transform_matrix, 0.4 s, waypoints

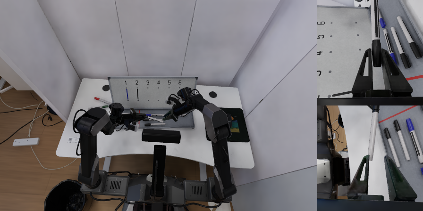R 349 -19 160, -16 74 -65, 91 -15 -39, 25. L 355 107 137, 39 -85 -34, -50 11 -86, 15. Camera -109 5 1059, 51 2 -86, 8 -100 3
right matrix: 0.389 0.908 -0.156 0.349 0.653 -0.152 0.742 -0.019 0.650 -0.391 -0.652 0.160; gripper: 0.025
left matrix: -0.772 -0.500 0.392 0.355 -0.508 0.114 -0.854 0.107 0.383 -0.858 -0.342 0.137; gripper: 0.015

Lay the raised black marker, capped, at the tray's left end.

right matrix: 0.060 0.996 -0.073 0.431 0.700 0.010 0.714 -0.126 0.712 -0.094 -0.696 0.101
left matrix: -0.437 -0.835 0.333 0.377 -0.658 0.045 -0.752 0.229 0.613 -0.548 -0.569 0.116; gripper: 0.000
